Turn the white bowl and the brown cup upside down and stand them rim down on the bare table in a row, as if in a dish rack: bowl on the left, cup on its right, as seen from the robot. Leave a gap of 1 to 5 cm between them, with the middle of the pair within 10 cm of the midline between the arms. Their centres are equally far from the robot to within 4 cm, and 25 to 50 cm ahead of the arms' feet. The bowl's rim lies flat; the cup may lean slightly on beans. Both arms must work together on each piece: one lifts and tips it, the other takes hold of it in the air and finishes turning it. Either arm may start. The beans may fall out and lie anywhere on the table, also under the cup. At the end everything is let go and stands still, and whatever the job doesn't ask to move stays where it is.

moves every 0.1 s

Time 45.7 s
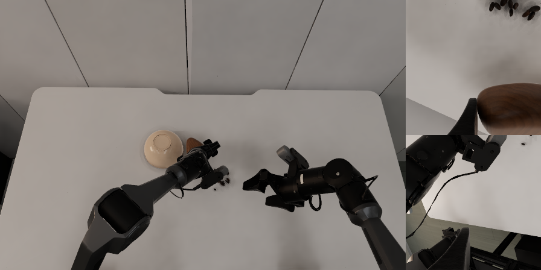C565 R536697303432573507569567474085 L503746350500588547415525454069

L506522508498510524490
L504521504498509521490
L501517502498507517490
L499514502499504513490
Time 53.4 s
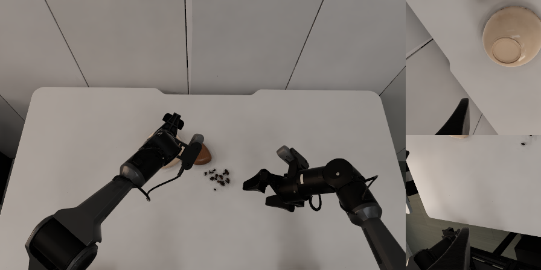C565 R536697303432573507569567474085 L478705346491586549455541421082

done
